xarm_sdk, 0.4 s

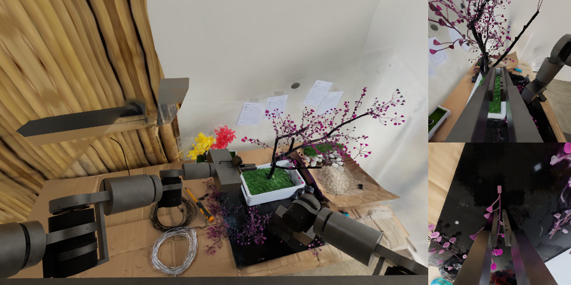R 366 -290 27, 0 1 -100, 65 76 1, 7. L 503 -135 321, 26 -93 -27, -96 -27 1, 6. Base. Camera 77 -3 911, 68 0 -73, -1 -100 -1
right.set_servo_cartesian([366.4, -289.8, 26.7, 179.5, -0.3, 139.3])
right.set_gripper_position(76)
left.set_servo_cartesian([502.7, -135.2, 321.1, 178.4, -74.6, -72.8])
left.set_gripper_position(66)
base.move(0.0, 0.0, 0.0)

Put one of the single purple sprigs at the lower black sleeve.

right.set_servo_cartesian([366.4, -289.0, 31.8, 179.6, -0.2, 139.3])
right.set_gripper_position(0)
left.set_servo_cartesian([502.7, -135.0, 321.1, 178.1, -74.5, -72.5])
left.set_gripper_position(65)
